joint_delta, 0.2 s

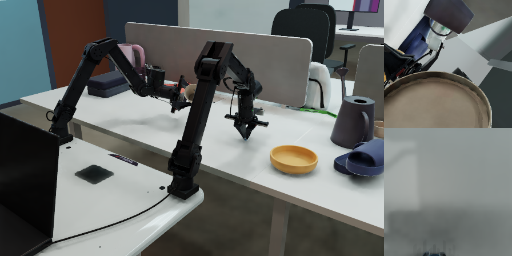R joints 4 118 87 -46 0 0, 433 -273 15, 18 1 -98, 7 -100 0, 10. L joints -22 121 66 48 48 -118, 446 -13 126, 34 -94 -10, 59 13 80, 60. Camera -687 -853 575, 74 56 -39, 60 -80 0

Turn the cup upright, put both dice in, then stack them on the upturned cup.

R526441499478492499490 L500500500500500500498
